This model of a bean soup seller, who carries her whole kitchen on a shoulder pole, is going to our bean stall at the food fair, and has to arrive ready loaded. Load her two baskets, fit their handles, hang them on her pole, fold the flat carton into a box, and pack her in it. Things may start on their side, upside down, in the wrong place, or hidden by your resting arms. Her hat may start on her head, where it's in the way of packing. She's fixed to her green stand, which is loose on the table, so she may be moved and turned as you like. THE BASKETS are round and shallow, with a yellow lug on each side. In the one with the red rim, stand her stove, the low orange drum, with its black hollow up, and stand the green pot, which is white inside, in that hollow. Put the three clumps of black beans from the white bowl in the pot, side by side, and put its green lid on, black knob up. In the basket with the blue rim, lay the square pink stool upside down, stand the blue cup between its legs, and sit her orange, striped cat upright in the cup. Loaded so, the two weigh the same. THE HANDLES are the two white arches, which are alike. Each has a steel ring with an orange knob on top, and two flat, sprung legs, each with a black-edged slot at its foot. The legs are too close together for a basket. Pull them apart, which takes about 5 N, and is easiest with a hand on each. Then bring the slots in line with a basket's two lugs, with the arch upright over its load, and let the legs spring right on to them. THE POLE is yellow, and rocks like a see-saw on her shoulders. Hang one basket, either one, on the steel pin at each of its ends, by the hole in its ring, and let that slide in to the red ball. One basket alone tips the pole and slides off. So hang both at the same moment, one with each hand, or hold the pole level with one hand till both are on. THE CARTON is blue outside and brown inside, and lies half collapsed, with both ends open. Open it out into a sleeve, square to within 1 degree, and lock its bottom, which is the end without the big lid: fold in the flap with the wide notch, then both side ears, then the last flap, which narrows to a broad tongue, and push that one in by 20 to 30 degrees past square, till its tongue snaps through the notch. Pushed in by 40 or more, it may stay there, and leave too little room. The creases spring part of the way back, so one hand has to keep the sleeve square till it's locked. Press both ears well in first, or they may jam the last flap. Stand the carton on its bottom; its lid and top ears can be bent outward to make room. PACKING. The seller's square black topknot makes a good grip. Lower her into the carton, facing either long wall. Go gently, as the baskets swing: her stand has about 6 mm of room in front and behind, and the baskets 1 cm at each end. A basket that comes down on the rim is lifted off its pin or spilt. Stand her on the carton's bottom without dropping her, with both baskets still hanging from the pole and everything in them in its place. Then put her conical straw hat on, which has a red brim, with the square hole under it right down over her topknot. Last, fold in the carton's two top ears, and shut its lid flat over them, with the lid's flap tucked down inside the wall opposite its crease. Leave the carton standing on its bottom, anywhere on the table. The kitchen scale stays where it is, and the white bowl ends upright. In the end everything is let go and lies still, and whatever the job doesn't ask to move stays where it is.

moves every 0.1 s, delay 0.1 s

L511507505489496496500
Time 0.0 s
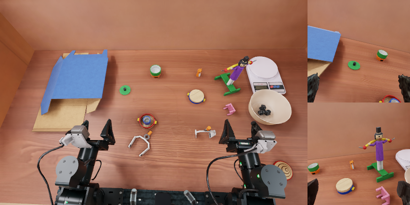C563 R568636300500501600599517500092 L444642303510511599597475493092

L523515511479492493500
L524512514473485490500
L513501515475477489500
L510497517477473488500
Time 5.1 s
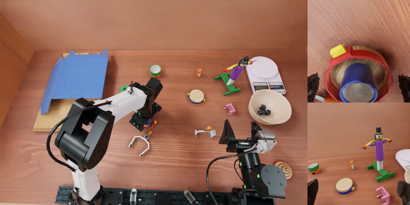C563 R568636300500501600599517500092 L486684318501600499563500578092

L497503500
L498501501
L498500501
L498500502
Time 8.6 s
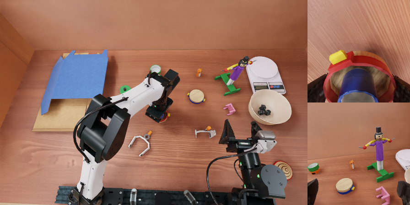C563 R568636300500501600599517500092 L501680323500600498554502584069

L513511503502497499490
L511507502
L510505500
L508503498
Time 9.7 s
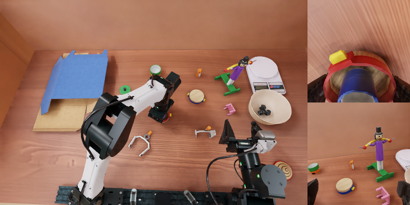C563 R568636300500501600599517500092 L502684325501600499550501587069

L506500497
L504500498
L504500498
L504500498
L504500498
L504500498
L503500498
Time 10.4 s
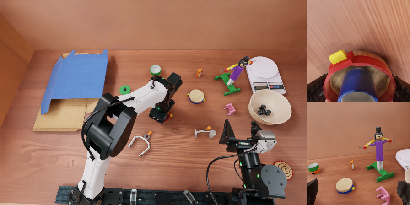C563 R568636300500501600599517500092 L503684324501600499550501586069

L502500499
hold
hold
hold
L500500500500500500514
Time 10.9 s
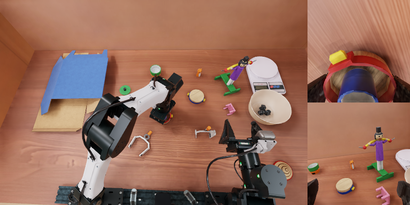C563 R568636300500501600599517500092 L504685324501600499551501586069

L500500500500500500514
L500500500500500500510
hold
hold
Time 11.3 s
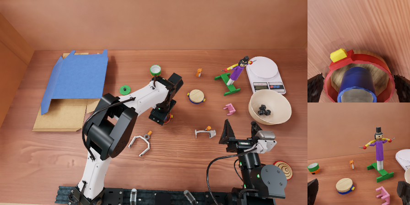C563 R568636300500501600599517500092 L504685324501600499551501586082

hold
L503493504502500499500
L505487507504500498500
L505480507503500498500
L505474507503500498500
L506459508504500497500
L505448507504500497500
R475494496491498498500 L502445506514507493500
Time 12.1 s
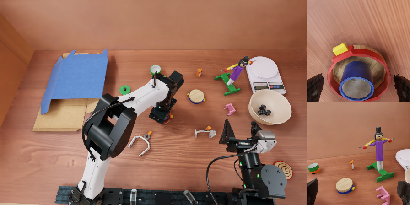C563 R568636300500501600599517500092 L504681324500600497550503586082

R449488491483496496500 L499445505524513488500
R439474494479498493500 L490446498529519488500
R453465502480508492500 L482452492528521492500
R466474520478512491500 L480461491528523494500
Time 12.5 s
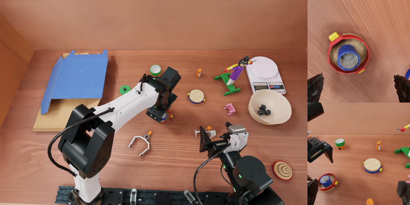C563 R544636297479529594598511518092 L504667324516597519557475578082

R467479532478509493500 L481466493528523495500
R473490547478503496500 L481468492528523496500
R476501555476496497500 L480467492528523495500
R487517560475491497500 L480466492528523495500
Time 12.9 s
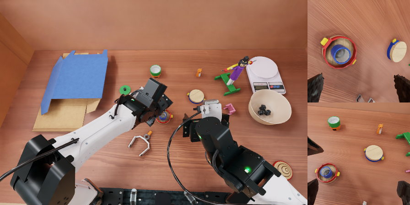C563 R534635309492559580600501509092 L500658321533584542567447552082

R491523561475486497500 L482466491528524494500
R500530559477483497500 L485468490528524494500
R504534558479482497500 L486469488529525494500
R510538555481482498500 L488471487529525494500
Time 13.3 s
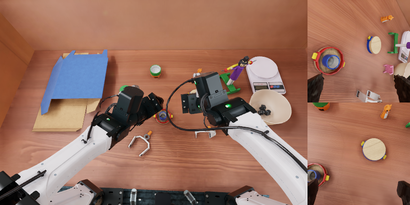C563 R537646330493581558599499513092 L495649320552564557568429519082

R513540553483483498500 L490471486529526494500
R514541547486484498500 L492472484529527494505
R513541542488485498500 L493472483529527494505
R507527528494489499500 L494472481530527493505
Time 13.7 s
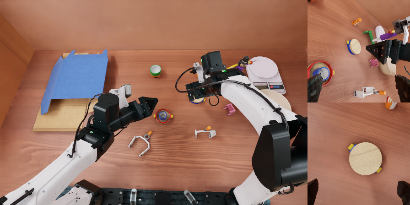C563 R544662346490593536597501525092 L490641320570539560560422482085

R501514517499492501500 L495473480530528493500
R497507510502495502500 L495475478529528493500
R497509510502497502500 L495479477527528494500
R499513507 L495484476520524496500
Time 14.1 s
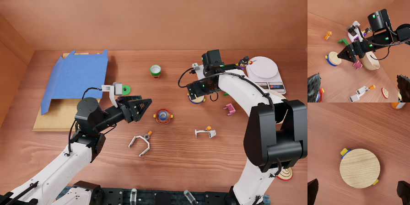C563 R545669350488594532595501532092 L487631319585510551542430443088

R500515503 L495486477513520497500
R501511502 L494486480510516497500
R501508501 L492486483508513497500
R501508500 L493492487504510498500
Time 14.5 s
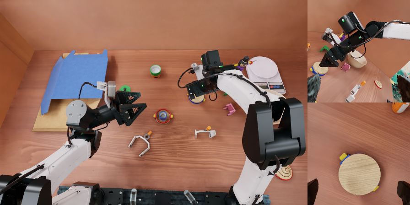C563 R545670352488594533595501532092 L485624315594495535526443422088

R501508500 L494495490501508499500
R501508500 L495499493499505500500
R501508500 L495499496
R502507500 L496498498
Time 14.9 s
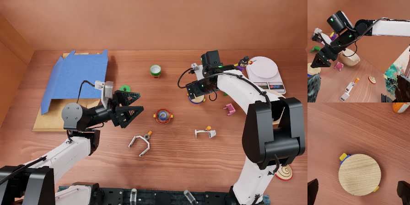C563 R545671352488594532595501532092 L484623312596493527519444419088

R501504500 L495497499
L495497500
L495497501
L495497501
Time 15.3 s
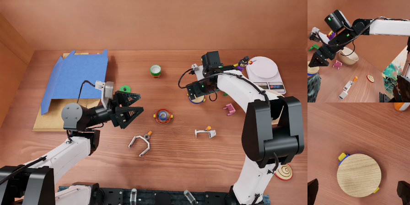C563 R545672352487594531595502533092 L484623312596493526518443420088

L495497501
L495497501
L495497501
L496497500
L498497500
L499497499
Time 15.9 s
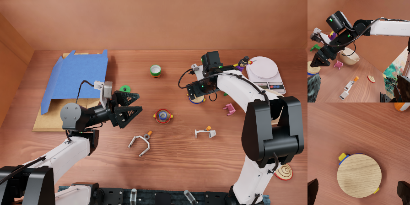C563 R545672352487594531594502533092 L483623312596494527519443420088

L499497499
L499497499
L499497499
L499497499
L499497499
L499497499
L500497499
L500497499
L500498500
L500498500
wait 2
R500514500 L500498500
R501529501501499500500
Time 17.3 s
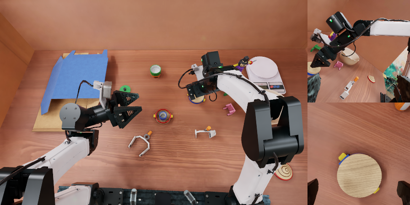C563 R545672352487594531594502533092 L483623312596494527519444420088

R501533498
R502528495497499499500
R501515498
R500508501
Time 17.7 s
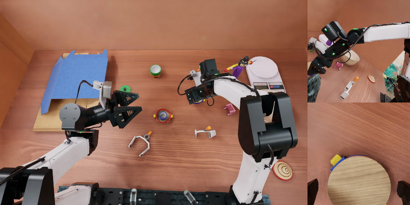C563 R545682351487594531594502533092 L483623312596493527519444419088

R500506500
R500506499
R500504499
R500501500
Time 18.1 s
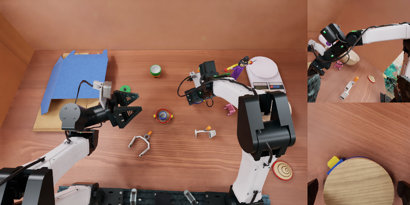C563 R545685352487594531594502534092 L483622312596493527519444419088

hold
hold
R500499501500500500469 L505499501
R500499501500500500469 L510498502501501499500
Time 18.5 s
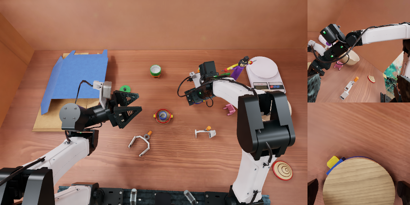C563 R545685352487594531594502534084 L483623312596493527519444419088

R499492505503500501486 L517497505
R498484510505500501493 L524497508
R499479509504500501493 L520501510
R499473507504500501493 L514503510
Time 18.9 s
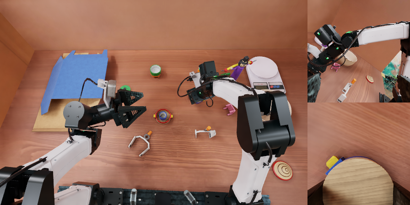C563 R545685352487594532594502534070 L487621312597493524516445418088

R499459508504500501490 L508503509499497500500
R498445510505500501490 L506504507
R486433504501504510490 L505503505
R474425498497508519490 L505503504
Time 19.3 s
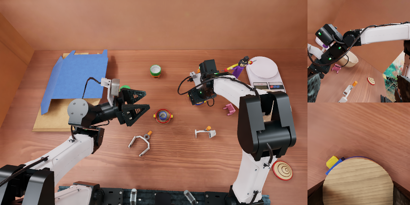C563 R545682349487596525594504534070 L489621313596493526518446418088

R466425492493512527490 L505503504
R462429489490514530490 L504503503
R460432486488515532490 L504503503
R459432484487516533490 L504503503
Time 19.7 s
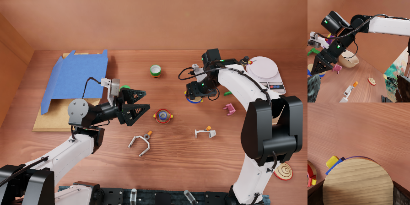C563 R538668343469594512594528521070 L489621313596493526518446418088

R457429481487516533490 L505503503
R456427479486515533490 L505503503
R458427479485515534490 L504503503
R459429479484515534490 L504503503
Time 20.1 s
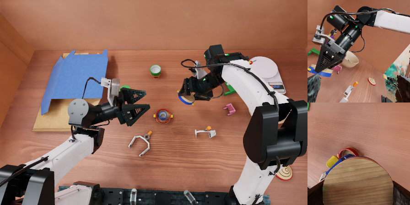C563 R527656335443582501582557498070 L489621313596493526518446418088

R460431477483514534490 L504503503
R462434472480514533490 L504503503
R464438470478513533490 L504503503
R466441469477513533490 L504503503
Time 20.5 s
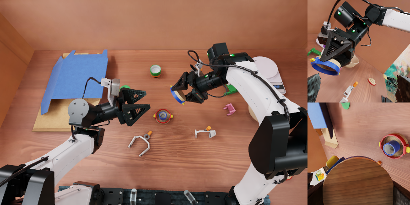C563 R518642331421561501559577476070 L489621313596493526518446418088

R465441466478510530490 L503502503
R464440460477507526490 L501502502
R470448463479504519490
R478458467480502514490
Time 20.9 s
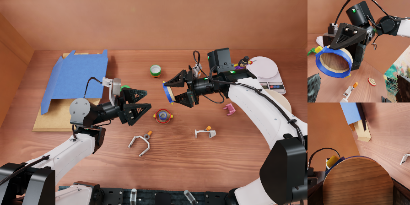C563 R508630325407536506531587462070 L490621314596493526518445418088

R486471476483501509490
R490478481487501506490
R493482485492500504490
R494482486496499503490
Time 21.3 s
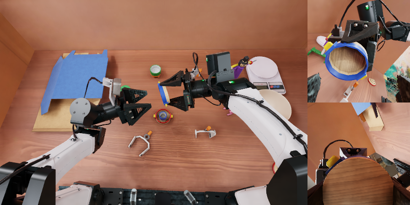C563 R504625321404528505521583449070 L490622314596493526518445419088

R495483488499498502490
R495483488501498502490
R495483488502497502490
R495483488502497502490
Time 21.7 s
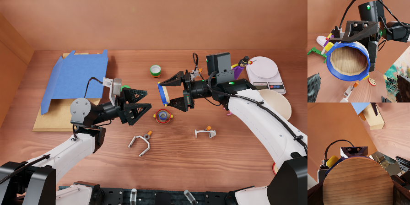C563 R504625321404527505520581445070 L490622314596493526518445419088

R495483489503497502490
R495483489503497502490
R495483489503497502490
R495483489503497502490
R495483489503497502490
R495483489503497502490
R496485491503498502490
R498489495
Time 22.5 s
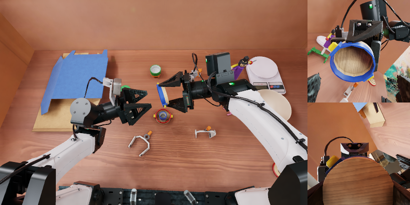C563 R503623319404527503521582446069 L490622314596493526518445419088

R499494498
R499498500
hold
hold
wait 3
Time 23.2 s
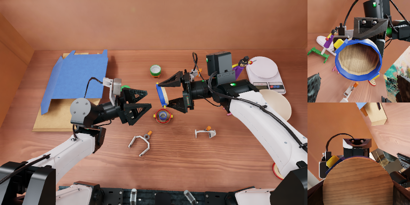C563 R502621318403526503520583447069 L490622314596493526518445419088

hold
hold
hold
L509500503500500499500
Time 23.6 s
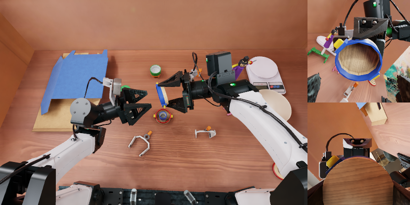C563 R502621318403526503520582447069 L490622314596493526518445419088

L518499506500501498500
L518499507
L511498507
L511497507500498498500
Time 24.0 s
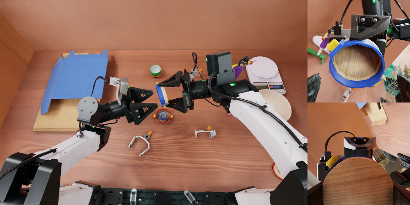C563 R502621318403526503520583447069 L495622314597492524516445418088

L514497508
L514497508
L511497508
L507498507
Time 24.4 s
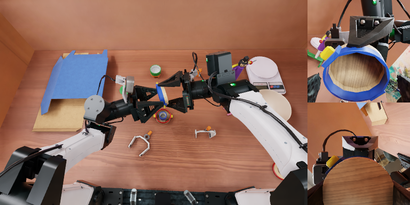C563 R502621318403526503520583447069 L500622315597491524515445418088

L505500506
L502500504
L501500503
L500500502
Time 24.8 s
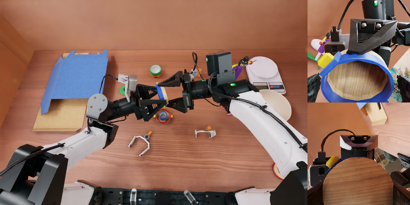C563 R502621318403526503520583447069 L502621317596490525516445418088

hold
hold
L500500501499500500472
L500500501499500500472
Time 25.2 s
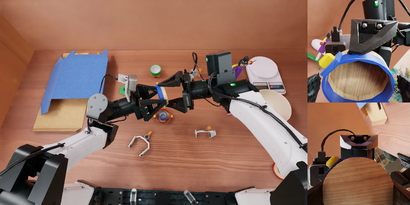C563 R502621318403526503520583447069 L502621317596490526516445418082

L500500501499500500486
L501500500500501500492
L501500500500501500492
L501500500499501500492
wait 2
R500500500500500500520
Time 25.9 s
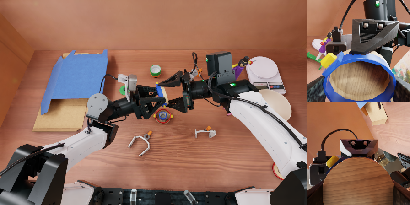C563 R502621318403525503520583447069 L502621317596490526516445418069

R500500500500500500520
R500500500500500500513
hold
hold
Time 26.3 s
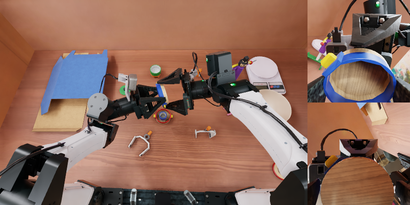C563 R502621318403525503520583447088 L502621317596490526516445418069

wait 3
R502497503501501500500
R503493506
R510491506
R517493505
R532493504 L501510496492494505490
R545489506504501501500 L502520493483488510490
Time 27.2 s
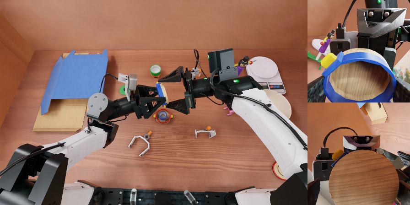C563 R505618317404527502521580444088 L502622317596493526517441421069

R546499511509505492500 L501520488483483513490
R541516516513509482500 L498519489487479514490
R538534517510513471500 L496524493485476515490
R542540517506517465500 L493527497483475517490
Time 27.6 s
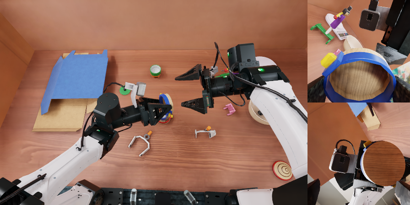C563 R517617318407536509525579444088 L505630311592517535535426442069

R544539515505519462500 L492527500482474517490
R545539514504520461500 L492519503483473516490
R548543512501522460500 L493513505484473514490
R550546511499523460500 L493513504484472514490
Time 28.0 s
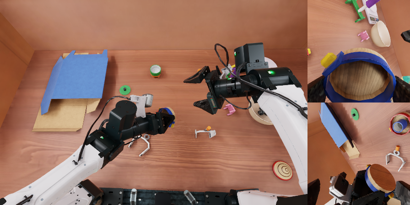C563 R528624321428564527542572445088 L506643305577549542562427472069

R550550509497524459500 L493514504482472514490
R550549509497524459500 L493518504480472515490
R551546508498525459493 L494519504480472514490
R552543507499526459493 L496518503481473514490
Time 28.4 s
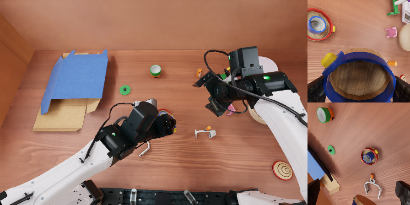C563 R538634324462584538554554435087 L506649301554574540579439504069

R553541506499526458489 L496518502480474514490
R553540506499526458492 L497519501480474514490
R554541506499527458489 L499518500480474513490
R554543504498527457493 L500518499480475513490
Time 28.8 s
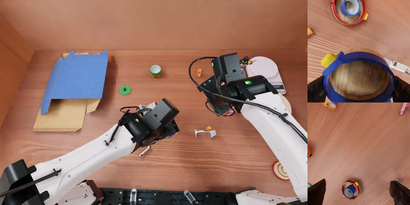C563 R548642326502590544555535425073 L506656298529592527585463537069

R555541503498527456491 L501524495480476513490
R555537503500526456493 L503531491479476513490
R560541503501525458500 L503528492486482509490
R564543503502523459500 L503520495492487505490
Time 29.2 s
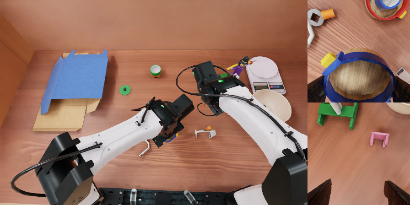C563 R558651328539584537547516413062 L507663296509599510580487559069

R551536498500516469500 L502514496495492502490
R537525493499511479500 L501515497496494502490
R526518493499507486500 L499516496496495503490
R521521493498505490500 L499513497496496502490
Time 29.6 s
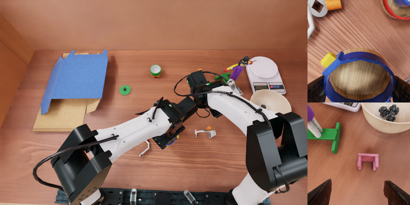C563 R568662330566569531536507407062 L508670295503600502574497568069

R520526490495504491500 L499508498498497501490
R520524488494504492500 L499504499
R519519489494504492500 L498503499
R518515489495503492500 L498503499
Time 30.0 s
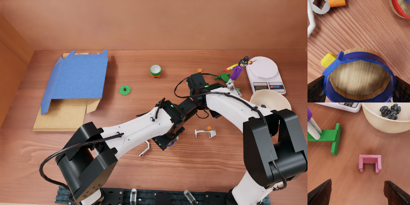C563 R569665331567567531535508407062 L508672294501600500572499569069

R517514489495503492500 L498503499
R517513489495503492500 L498503499
R517512489494503492500 L498503499
R517512489494503492500 L498503499
